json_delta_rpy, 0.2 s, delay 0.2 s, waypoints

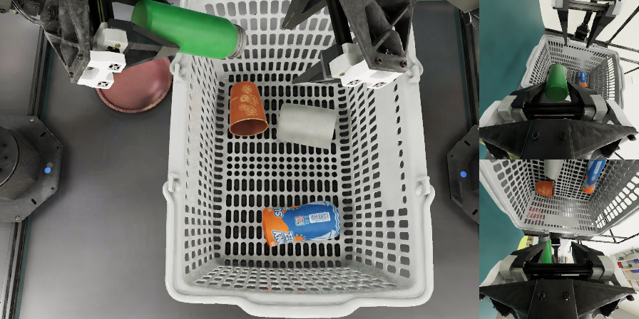R 56 -46 393, -9 47 -88, -98 -18 0, 61. L 81 104 392, 16 -77 -61, -97 -25 7, 48. Camera -162 9 794, 24 2 -97, 2 -100 -1

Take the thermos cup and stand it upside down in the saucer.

{"right": {"position": {"x": 10.6, "y": -3.9, "z": -3.1}, "rotation": {"roll": -0.6, "pitch": -0.4, "yaw": -1.3}}, "left": {"position": {"x": 30.0, "y": 38.4, "z": 4.5}, "rotation": {"roll": 6.9, "pitch": 7.0, "yaw": 7.0}, "grip": 0.09}}
